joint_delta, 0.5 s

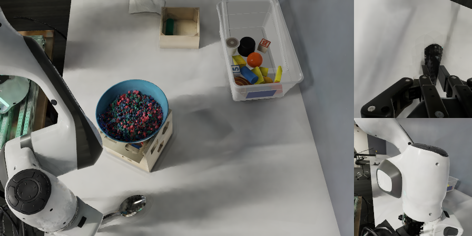R joints -23 21 -37 -120 18 137 -89, 300 -493 32, -2 0 -100, -33 95 0, 20. Camera 530 -640 884, 3 46 -89, 100 -7 0

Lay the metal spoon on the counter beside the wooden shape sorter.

R479522517509527514468480
